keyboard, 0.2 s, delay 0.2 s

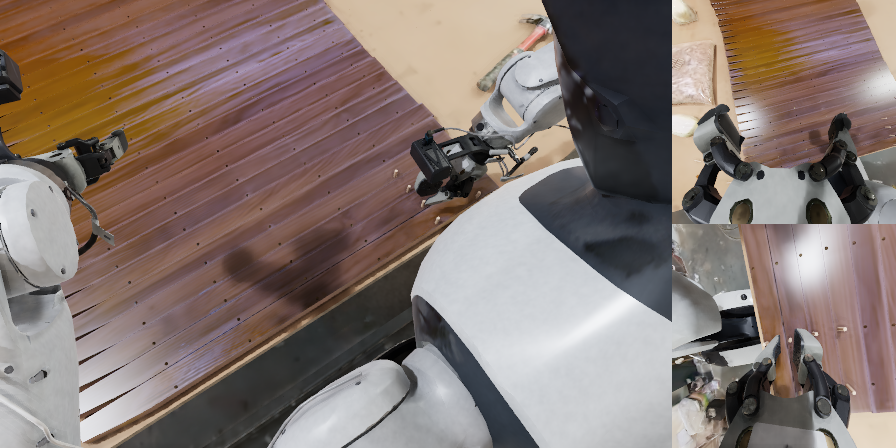R 164 746 430, -55 78 -30, -40 7 91, 17. L -308 466 326, -25 60 76, 95 -1 32, 120. Camera 807, 0 89 45, 100 -1 0

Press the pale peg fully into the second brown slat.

R> a21 r16 s10 k10 q6 j7 z23
